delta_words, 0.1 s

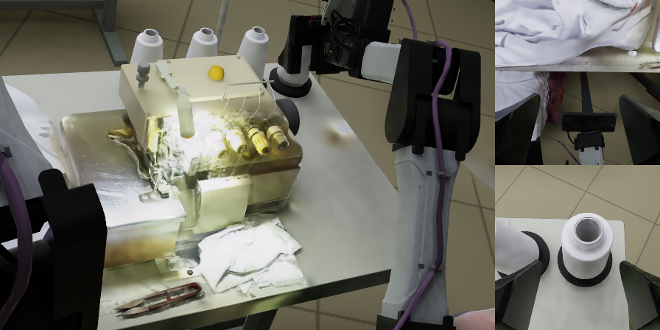R 247 629 1031, -39 40 83, 91 2 42, 87. L -214 397 449, -18 88 44, 92 -1 38, 87. Camera 714, 15 66 74, 98 -22 0

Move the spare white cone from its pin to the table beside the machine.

R left 2 down 2 away 16 tipaway 2 cw 1
